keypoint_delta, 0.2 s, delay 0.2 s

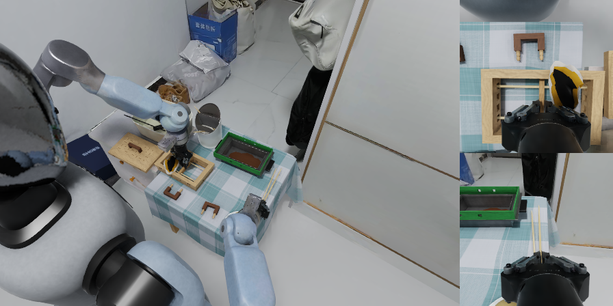R 126 965 532, 36 65 67, 88 0 -48, 4. L -196 977 701, -1 100 0, -85 -1 53, 10. Camera 1001, 0 78 62, 100 0 0

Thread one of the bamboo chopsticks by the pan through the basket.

R512444496468497511463497522 L500500500508500495492500505
